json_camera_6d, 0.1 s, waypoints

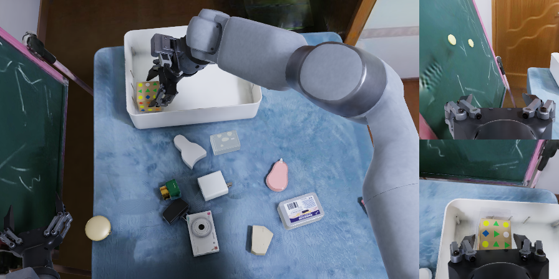R -148 -116 1122, -52 28 81, -10 -96 27, 70. L -355 124 920, -29 -69 66, 95 -28 13, 90. Camera 1016, 0 -43 -90
{"right": {"position": [-0.148, -0.116, 1.122], "rotation": [-0.848, -0.058, -0.526, -0.103, -0.957, 0.271], "gripper": 0.070}, "left": {"position": [-0.355, 0.124, 0.920], "rotation": [-0.092, -0.667, -0.740, 0.952, -0.278, 0.132], "gripper": 0.090}}

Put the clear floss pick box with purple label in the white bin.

{"right": {"position": [-0.120, -0.129, 1.063], "rotation": [-0.850, -0.055, -0.524, -0.105, -0.957, 0.271], "gripper": 0.070}, "left": {"position": [-0.355, 0.124, 0.920], "rotation": [-0.092, -0.667, -0.740, 0.952, -0.278, 0.132], "gripper": 0.090}}
